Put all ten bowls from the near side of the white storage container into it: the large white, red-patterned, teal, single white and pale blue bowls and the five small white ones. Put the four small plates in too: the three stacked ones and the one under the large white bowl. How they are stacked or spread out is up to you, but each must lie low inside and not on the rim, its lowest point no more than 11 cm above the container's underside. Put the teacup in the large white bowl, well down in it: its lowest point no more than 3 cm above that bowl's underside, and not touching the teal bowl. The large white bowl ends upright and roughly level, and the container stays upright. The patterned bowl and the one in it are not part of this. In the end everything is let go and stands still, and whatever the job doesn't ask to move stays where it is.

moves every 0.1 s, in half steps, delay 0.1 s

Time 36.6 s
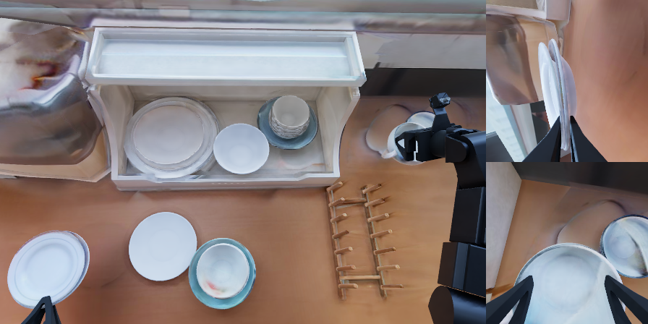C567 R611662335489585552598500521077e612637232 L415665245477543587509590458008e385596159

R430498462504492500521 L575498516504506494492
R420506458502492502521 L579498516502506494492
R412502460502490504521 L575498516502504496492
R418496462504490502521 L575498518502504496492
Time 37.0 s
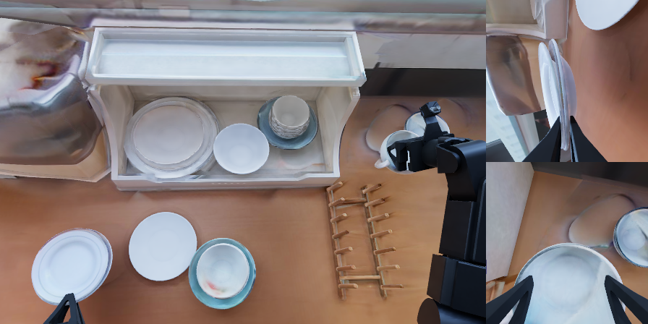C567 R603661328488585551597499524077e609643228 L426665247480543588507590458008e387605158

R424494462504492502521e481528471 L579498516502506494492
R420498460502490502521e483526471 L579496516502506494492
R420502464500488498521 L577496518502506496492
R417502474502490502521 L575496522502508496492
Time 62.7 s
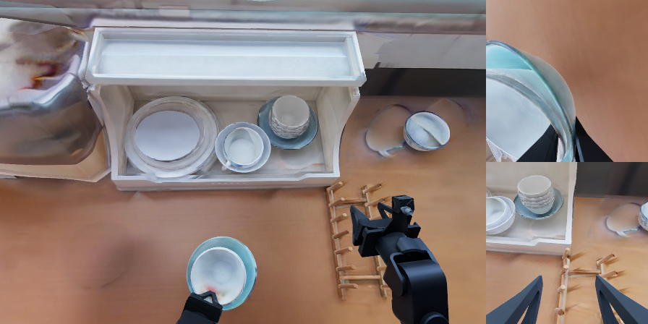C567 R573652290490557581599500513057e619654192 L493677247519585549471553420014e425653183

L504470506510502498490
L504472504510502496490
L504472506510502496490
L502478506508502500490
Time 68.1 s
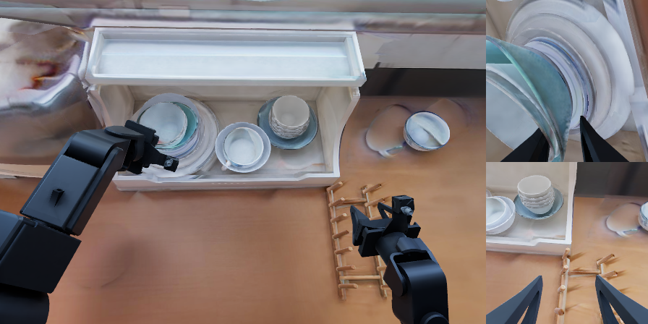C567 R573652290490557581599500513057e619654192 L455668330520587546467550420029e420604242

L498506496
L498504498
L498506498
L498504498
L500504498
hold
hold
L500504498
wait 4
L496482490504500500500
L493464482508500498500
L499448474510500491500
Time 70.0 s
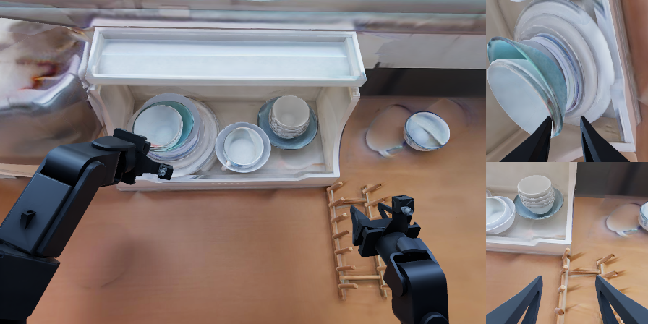C567 R573652290490557581599500513057e619654192 L452662322518583552475555420030e412608232

L498454450519474485500
L506448450521476483500
L506444450523474483500
L501450474519486489500
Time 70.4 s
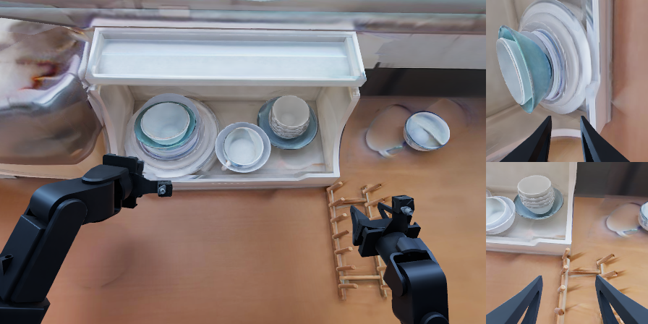C567 R573652290490557581599500513057e619654192 L451660310512578561496562421030e407620218

L503454476516490491500
L495450478516482493500
L500456468515484489500
L501466482510492493500
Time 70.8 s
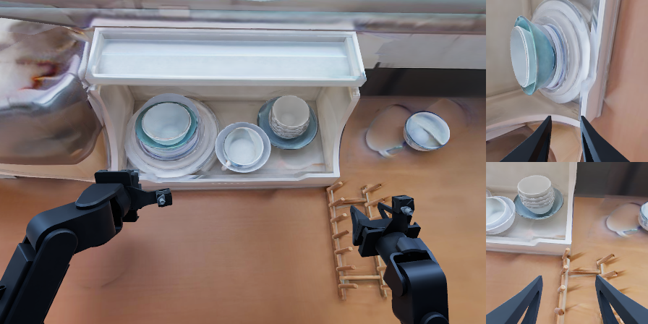C567 R573652290490557581599500513057e619654192 L451657304508574567509566426030e406626210

L498460490512492495500
L494454492514490495500
L499464484512492493500
L497466486510492495500
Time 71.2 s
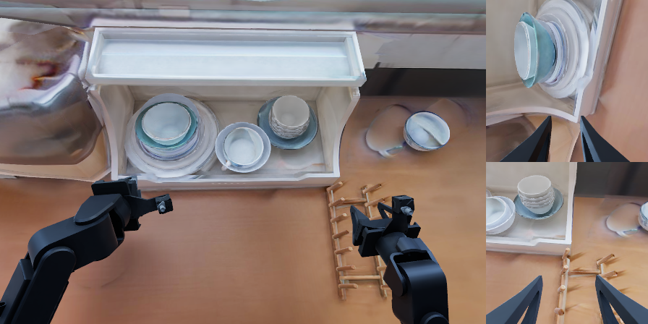C567 R573652290490557581599500513057e619654192 L451655300506571570515569429030e406629205

L495464490510492495500
L496460492510494495500
L496464490510494495500
L496464496510494496500
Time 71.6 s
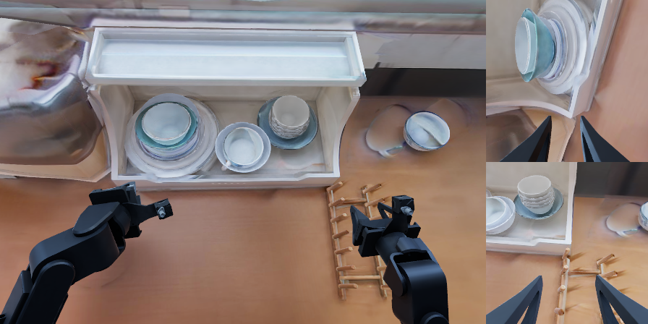C567 R573652290490557581599500513057e619654192 L451654297504570571521569431030e406631201

L496468500508498498500
L498466504508500496500
L496466506508500496500
L496468506508500498500
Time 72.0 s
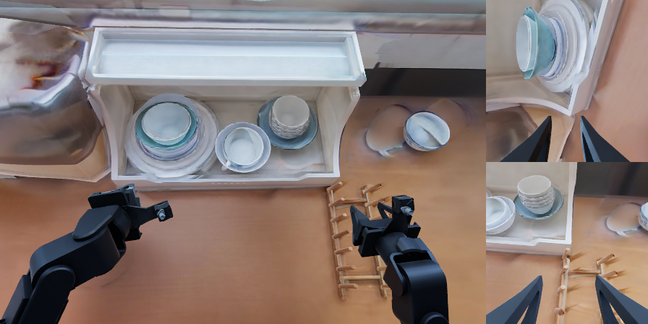C567 R573652290490557581599500513057e619654192 L451654296503570572522570432030e406632200

L496468504508498498500
L496476504506498498500
L500484502
L498492502
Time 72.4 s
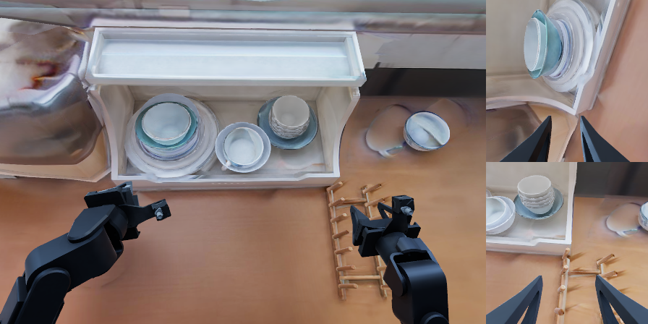C567 R573652290490557581599500513057e619654192 L451651297503568574523571434030e406631200

L500494502
L498496502
hold
hold
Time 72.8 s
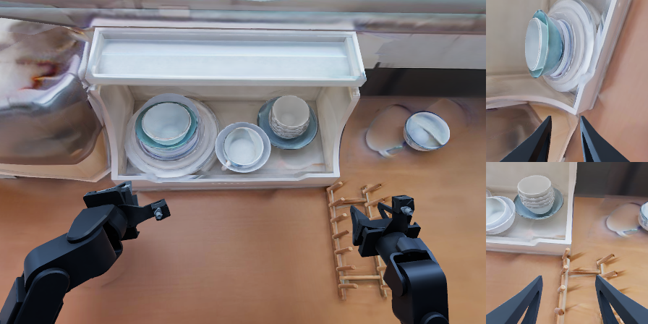C567 R573652290490557581599500513057e619654192 L450651297503567574523571434030e405631200

hold
hold
hold
hold
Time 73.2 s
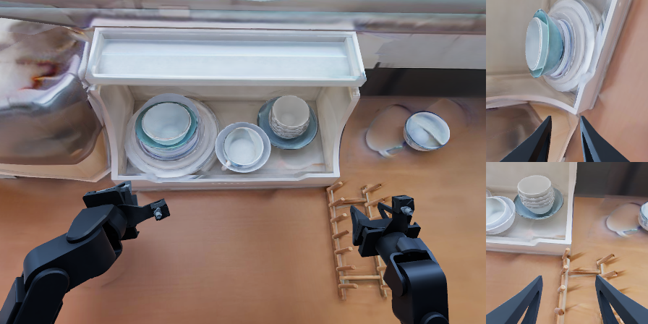C567 R573652290490557581599500513057e619654192 L450651297503567574523572434030e405631200

hold
hold
hold
hold
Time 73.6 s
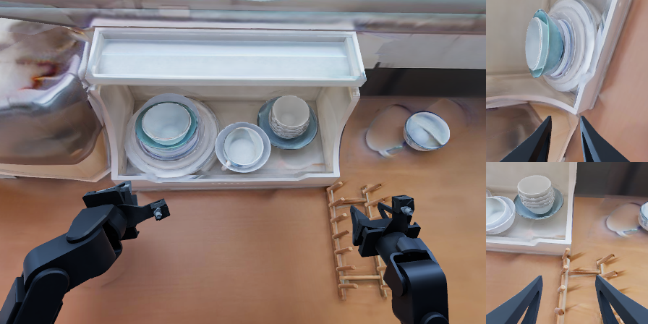C567 R573652290490557581599500513057e619654192 L450651297503567574523572434030e405631200

done
